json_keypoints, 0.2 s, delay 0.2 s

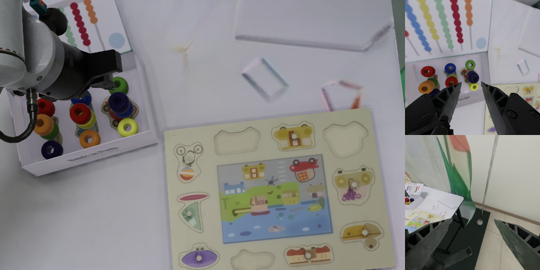R 354 -396 328, 75 31 -58, 38 -92 0, 78. L 430 253 92, 10 -16 -98, 15 -97 17, 38. Camera 154 6 858, 27 13 -95, 4 -99 -12
{"right": {"points": [263.6, -433.9, 397.0, 335.2, -351.0, 327.6, 372.8, -441.9, 327.5]}, "left": {"points": [417.2, 271.8, 210.2, 434.0, 224.7, 97.3, 425.2, 281.4, 87.3]}}

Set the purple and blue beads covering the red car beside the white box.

{"left": {"points": [427.3, 261.7, 203.0, 440.2, 216.5, 88.9, 429.5, 272.6, 80.1]}}
